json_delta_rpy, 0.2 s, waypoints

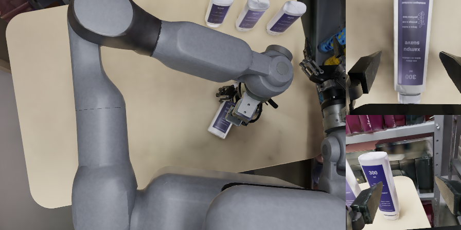R 452 -244 179, 96 18 -23, 17 -98 -4, 73. L 256 -52 72, -17 5 -98, 37 93 -2, 74. Camera 146 117 1045, 7 0 -100, 11 -99 0

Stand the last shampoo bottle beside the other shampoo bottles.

{"right": {"position": {"x": 0.1, "y": 0.2, "z": 0.2}, "rotation": {"roll": 0.1, "pitch": 0.0, "yaw": 0.0}, "grip": 0.83}, "left": {"position": {"x": -1.9, "y": 3.7, "z": -1.2}, "rotation": {"roll": -0.1, "pitch": 0.1, "yaw": -0.5}, "grip": 0.91}}
